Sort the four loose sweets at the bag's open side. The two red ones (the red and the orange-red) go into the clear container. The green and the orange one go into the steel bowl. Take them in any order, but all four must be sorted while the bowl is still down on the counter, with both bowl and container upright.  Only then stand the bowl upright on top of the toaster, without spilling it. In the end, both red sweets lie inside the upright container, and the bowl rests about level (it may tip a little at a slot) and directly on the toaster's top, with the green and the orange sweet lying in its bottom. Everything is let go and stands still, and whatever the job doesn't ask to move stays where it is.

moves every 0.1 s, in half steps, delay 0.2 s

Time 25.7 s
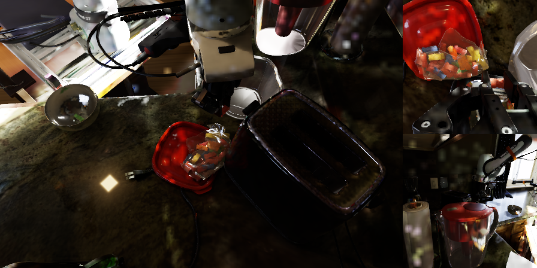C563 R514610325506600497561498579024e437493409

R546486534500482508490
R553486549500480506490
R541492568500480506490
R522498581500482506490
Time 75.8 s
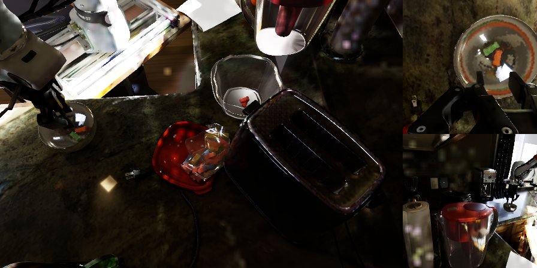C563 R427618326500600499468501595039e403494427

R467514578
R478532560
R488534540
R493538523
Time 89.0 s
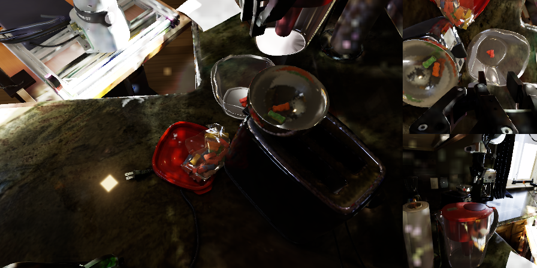C563 R520569335500600500469500595033e429492414

hold
hold
hold
hold
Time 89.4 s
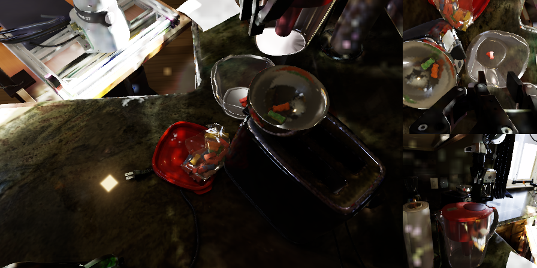C563 R519569335500600500469500595033e429492415

hold
hold
hold
hold
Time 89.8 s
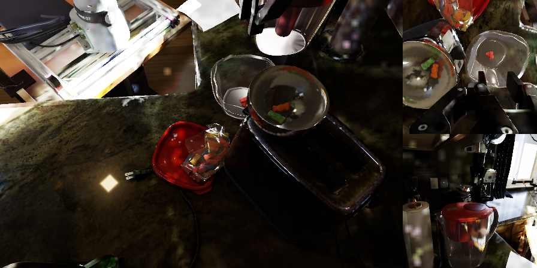C563 R519569335500600500469500595033e429491415

hold
hold
hold
hold
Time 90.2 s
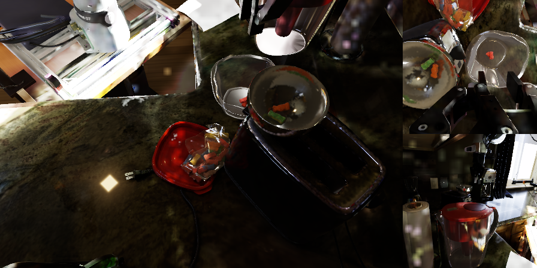C563 R519569335500600500469500595033e429491415

hold
hold
hold
hold
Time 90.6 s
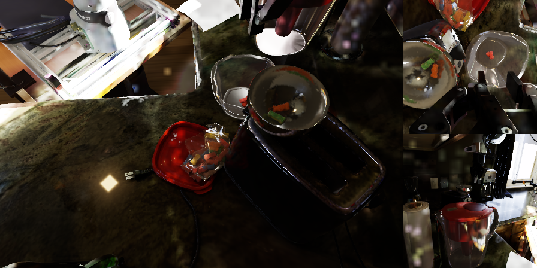C563 R519569335500600500469500595033e429491415

done
